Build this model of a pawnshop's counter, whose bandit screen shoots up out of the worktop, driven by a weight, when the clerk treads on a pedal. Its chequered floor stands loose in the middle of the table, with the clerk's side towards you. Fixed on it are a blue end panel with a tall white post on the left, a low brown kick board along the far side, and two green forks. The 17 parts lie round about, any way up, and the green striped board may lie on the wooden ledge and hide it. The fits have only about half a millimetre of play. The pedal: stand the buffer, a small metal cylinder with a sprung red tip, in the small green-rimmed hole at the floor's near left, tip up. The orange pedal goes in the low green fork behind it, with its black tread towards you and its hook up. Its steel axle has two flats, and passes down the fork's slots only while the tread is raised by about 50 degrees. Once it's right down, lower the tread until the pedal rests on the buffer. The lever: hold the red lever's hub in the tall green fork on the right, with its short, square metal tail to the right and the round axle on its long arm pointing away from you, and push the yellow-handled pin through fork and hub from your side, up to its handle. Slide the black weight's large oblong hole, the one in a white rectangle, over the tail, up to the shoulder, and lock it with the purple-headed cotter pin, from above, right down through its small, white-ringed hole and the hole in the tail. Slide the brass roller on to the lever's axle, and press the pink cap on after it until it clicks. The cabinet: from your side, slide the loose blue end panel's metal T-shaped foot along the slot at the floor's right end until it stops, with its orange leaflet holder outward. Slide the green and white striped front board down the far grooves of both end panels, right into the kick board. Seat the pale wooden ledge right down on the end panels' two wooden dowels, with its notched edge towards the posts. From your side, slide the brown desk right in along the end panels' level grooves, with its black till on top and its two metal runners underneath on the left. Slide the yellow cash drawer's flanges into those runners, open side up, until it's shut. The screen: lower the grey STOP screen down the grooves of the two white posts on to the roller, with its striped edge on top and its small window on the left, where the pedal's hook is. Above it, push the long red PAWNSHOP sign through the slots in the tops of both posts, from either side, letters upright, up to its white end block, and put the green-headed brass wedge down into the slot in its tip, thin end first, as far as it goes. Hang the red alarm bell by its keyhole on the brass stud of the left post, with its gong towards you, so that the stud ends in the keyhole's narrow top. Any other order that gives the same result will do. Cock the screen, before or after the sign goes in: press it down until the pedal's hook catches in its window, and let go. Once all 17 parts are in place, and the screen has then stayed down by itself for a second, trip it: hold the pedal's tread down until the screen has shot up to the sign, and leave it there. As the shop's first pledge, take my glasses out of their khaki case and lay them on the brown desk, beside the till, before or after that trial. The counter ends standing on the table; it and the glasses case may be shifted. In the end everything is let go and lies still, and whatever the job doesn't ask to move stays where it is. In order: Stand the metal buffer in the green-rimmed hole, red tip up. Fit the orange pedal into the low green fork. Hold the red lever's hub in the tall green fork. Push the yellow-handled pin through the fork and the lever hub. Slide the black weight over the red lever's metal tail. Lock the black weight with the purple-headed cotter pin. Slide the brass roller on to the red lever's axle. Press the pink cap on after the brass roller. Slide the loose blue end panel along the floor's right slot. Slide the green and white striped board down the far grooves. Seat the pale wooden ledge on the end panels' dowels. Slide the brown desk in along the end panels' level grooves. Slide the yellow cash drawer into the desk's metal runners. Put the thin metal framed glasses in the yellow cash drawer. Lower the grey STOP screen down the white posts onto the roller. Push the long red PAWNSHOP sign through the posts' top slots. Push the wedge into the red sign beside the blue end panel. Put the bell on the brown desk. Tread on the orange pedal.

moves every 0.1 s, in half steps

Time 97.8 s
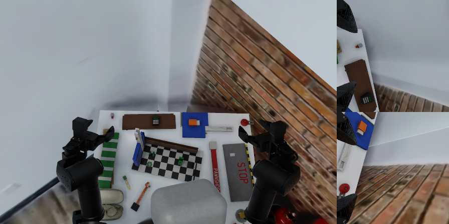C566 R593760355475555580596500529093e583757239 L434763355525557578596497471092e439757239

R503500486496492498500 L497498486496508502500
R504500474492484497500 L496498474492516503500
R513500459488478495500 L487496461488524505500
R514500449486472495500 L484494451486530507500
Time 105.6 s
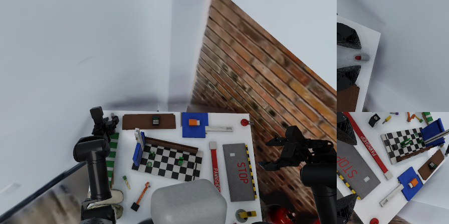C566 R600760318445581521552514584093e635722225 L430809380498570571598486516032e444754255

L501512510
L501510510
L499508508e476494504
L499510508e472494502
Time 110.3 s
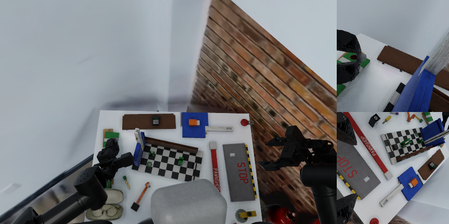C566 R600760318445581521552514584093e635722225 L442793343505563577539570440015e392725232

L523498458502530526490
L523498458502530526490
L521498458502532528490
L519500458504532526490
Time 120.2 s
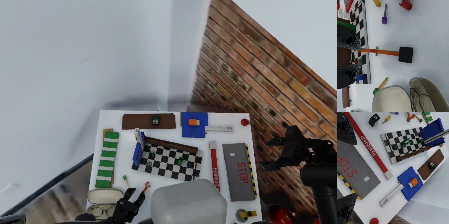C566 R600760318445581521552514584093e635722225 L474795284525575561408499539027e383703233

L483510453496508500500
L485518465498506502500
L488522471498506502500
L488524469498506502500
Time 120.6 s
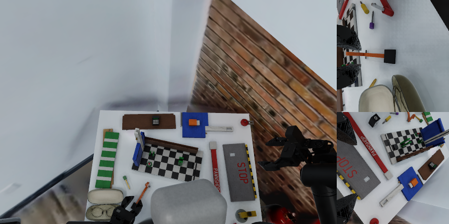C566 R600760318445581521552514584093e635722225 L471799275529577558410500545027e382699233

L490518477500506500500
L491516481
L491510491498502502500
L496510494
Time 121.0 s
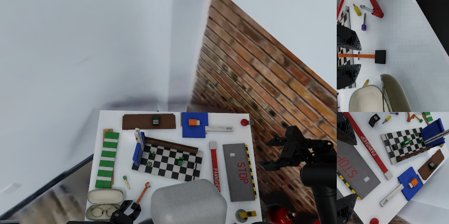C566 R600760318445581521552514584093e635722225 L470802271529578556412500547027e382699232

L500508498
L500510500502502500500
L500510498
L500510498500502500500
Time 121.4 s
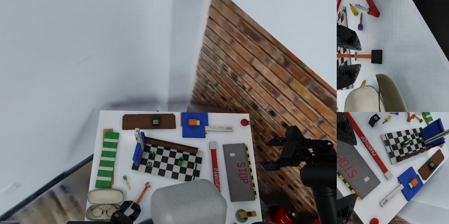C566 R600760318445581521552514584093e635722225 L470804271530578555412499548027e382700232

L502508498
L500504500
hold
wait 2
L505510510
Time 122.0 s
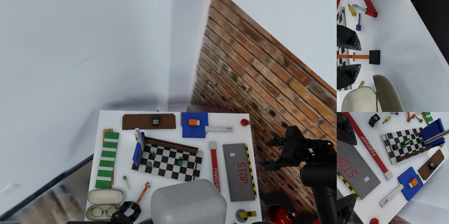C566 R600760318445581521552514584093e635722225 L470805271530578555412500548027e382701231

L509520517502502498500
L507514518
L503512518
L507512516
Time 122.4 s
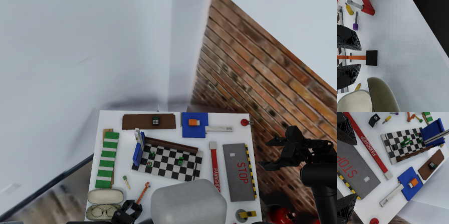C566 R600760318445581521552514584093e635722225 L471809273531578555413500549027e383704231

L507512518
L505510514
L503510514
L503506510
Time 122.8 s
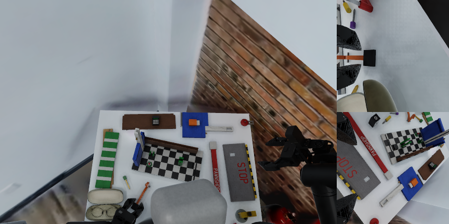C566 R600760318445581521552514584093e635722225 L472811274531578555413500549027e384707231

L503504510
L503506510
L503508512
L503506510
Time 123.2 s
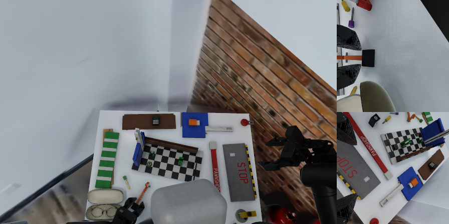C566 R600760318445581521552514584093e635722225 L473812275531578555413500549027e385709230

L501502508
L500500506
L498498506
L498498504
L498498504
L498498504
L498498504
L498498504
L498498504
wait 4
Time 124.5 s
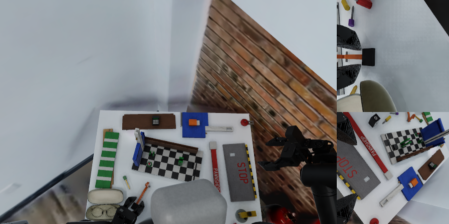C566 R600760318445581521552514584093e635722225 L473812276531577555413500549027e385709231

L502500500500500500472
L502500500500500500472
L502500500500500500480
L502500500500500500491
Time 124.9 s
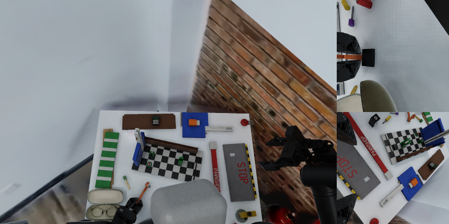C566 R600760318445581521552514584093e635722225 L473812276531577555413500549009e385709231

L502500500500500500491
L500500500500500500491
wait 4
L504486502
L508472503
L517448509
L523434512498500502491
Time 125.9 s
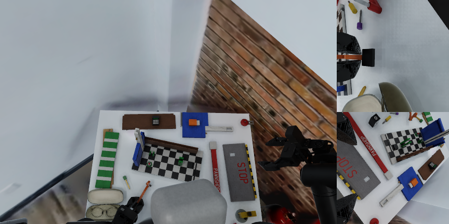C566 R600760318445581521552514584093e635722225 L475806277530578555413500549009e384707232

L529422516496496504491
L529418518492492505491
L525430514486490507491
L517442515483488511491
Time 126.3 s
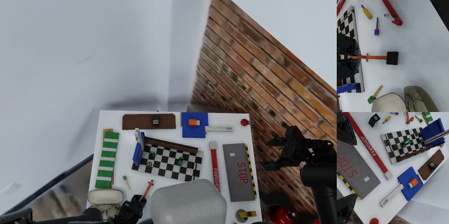C566 R600760318445581521552514584093e635722225 L478793278521585548409498542001e385709236

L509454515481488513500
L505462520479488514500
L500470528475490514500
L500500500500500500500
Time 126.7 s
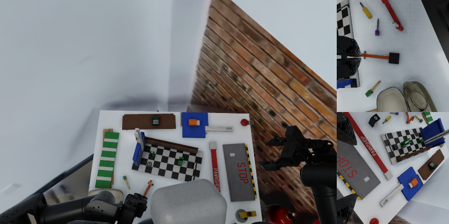C566 R600760318445581521552514584093e635722225 L478787280510593536407496536000e390719243

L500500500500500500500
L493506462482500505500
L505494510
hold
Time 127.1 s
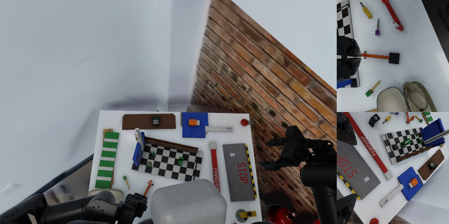C566 R600760318445581521552514584093e635722225 L478787278509594532407496536000e390718243

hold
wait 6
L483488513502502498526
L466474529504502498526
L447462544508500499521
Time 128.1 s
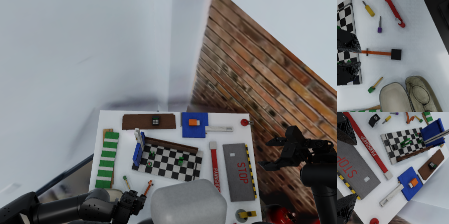C566 R600760318445581521552514584093e635722225 L474785280511594532407498537020e386710243

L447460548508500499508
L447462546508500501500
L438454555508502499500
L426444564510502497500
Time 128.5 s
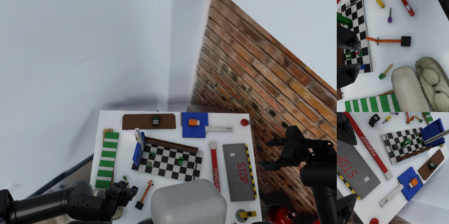C566 R600760318445581521552514584093e635722225 L465777289515592535408500539024e382688241

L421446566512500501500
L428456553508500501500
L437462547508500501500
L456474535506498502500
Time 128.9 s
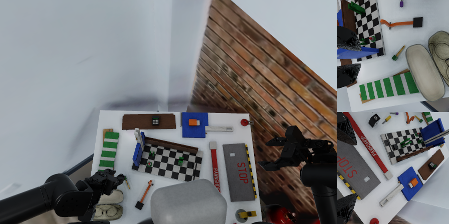C566 R600760318445581521552514584093e635722225 L453768299516590540408498539024e383664234

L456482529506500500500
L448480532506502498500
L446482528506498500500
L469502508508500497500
